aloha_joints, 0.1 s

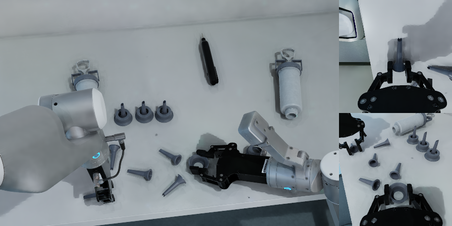R joints 55 31 -81 -57 56 -9 35, 562 -33 21, 38 86 -34, 92 -40 0, 31. L joints -98 20 129 -65 128 -32 51, 514 147 17, 1 -9 -100, 99 10 0, 20. Camera 110 57 802, 59 -4 -81, -6 -100 0
[-1.713, 0.346, 2.250, -1.131, 2.235, -0.559, 0.883, 0.29, 0.955, 0.542, -1.419, -0.988, 0.983, -0.153, 0.619, 0.44]

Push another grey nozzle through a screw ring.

[-1.721, 0.348, 2.248, -1.135, 2.233, -0.565, 0.886, 0.00, 0.959, 0.549, -1.417, -1.002, 0.984, -0.145, 0.616, 0.29]
